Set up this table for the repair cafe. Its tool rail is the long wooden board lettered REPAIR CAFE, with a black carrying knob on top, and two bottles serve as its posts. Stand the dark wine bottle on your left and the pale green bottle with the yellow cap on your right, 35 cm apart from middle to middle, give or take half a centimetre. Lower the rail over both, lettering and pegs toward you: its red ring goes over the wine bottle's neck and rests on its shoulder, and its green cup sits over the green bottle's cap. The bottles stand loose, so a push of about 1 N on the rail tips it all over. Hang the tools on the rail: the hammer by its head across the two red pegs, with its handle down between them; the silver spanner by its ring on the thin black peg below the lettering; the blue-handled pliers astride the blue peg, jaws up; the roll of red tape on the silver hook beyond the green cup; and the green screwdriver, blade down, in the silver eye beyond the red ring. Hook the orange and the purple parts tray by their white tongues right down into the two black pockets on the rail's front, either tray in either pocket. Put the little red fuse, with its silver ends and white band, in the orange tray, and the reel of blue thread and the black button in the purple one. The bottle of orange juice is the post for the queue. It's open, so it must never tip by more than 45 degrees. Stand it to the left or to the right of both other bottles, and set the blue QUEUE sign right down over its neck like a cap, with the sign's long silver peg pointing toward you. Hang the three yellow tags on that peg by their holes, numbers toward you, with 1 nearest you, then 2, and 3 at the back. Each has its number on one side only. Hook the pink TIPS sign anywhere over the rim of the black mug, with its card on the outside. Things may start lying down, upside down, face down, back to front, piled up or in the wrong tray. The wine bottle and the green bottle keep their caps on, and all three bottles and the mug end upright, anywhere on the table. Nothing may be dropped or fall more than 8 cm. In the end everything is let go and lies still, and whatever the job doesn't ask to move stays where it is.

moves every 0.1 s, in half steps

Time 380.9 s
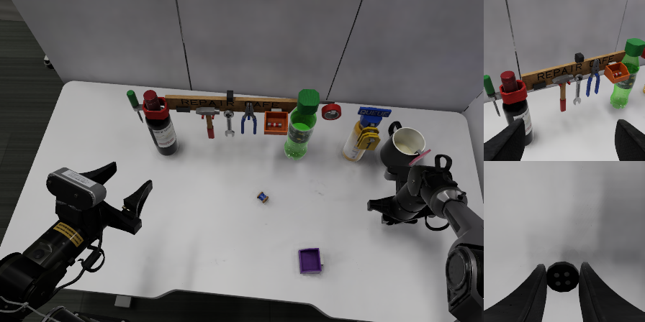C563 R593721323500600500599500487023 L458649319543534583589500454068

R435444466498470500490
R409452451498464500490
R390470441498460500490
R385486433496462498490
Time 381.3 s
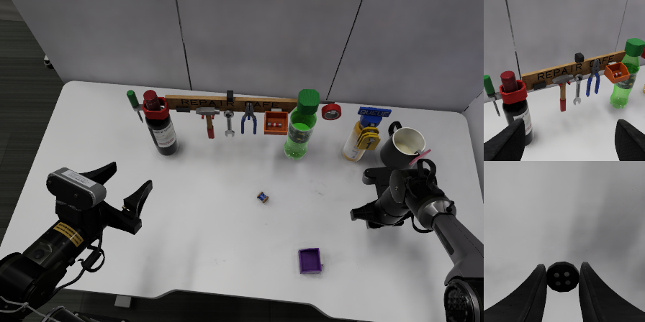C563 R578711317500600501600500510023 L458649319543534583589500454068

R385498433496462498490
R387506435496464498490
R387516435496464500490
R388522437496464500490
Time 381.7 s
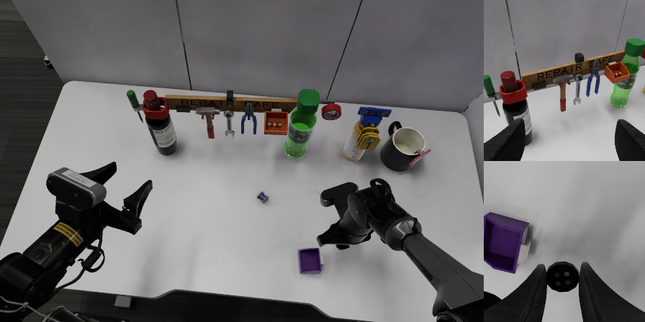C563 R559711306501600499594500533023 L458649319543534583589500454068

R400536444498466500490
R410546455500470500490
R438556471500476500490
R462562482500482500490
